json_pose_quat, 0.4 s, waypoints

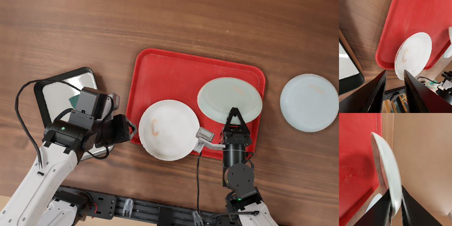R 331 -129 129, 97 11 -21, 20 6 98, 14. L 233 145 82, 8 -45 -89, 40 -80 44, 35. Camera 260 31 842, 6 1 -100, 18 -98 0
{"right": {"position": [0.331, -0.129, 0.129], "rotation": [0.431, 0.506, 0.589, 0.460], "gripper": 0.014}, "left": {"position": [0.233, 0.145, 0.082], "rotation": [0.236, 0.949, 0.210, -0.009], "gripper": 0.035}}

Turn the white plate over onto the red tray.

{"right": {"rotation": [0.431, 0.507, 0.589, 0.458], "gripper": 0.000}, "left": {"position": [0.232, 0.140, 0.081], "rotation": [0.241, 0.955, 0.174, -0.019], "gripper": 0.036}}
